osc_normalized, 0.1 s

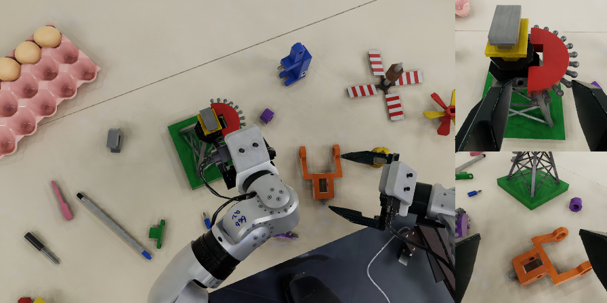R 234 -173 90, 57 76 -31, 81 -58 4, 82. L 354 -31 114, 87 6 -49, 6 -100 -1, 49. Camera 141 53 829, 26 -9 -96, -33 -94 0

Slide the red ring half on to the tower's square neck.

[0.000, 0.000, 0.000, 0.000, 0.000, 0.000, -1.00, 0.001, 0.002, 0.000, 0.000, 0.000, 0.000, 0.87]
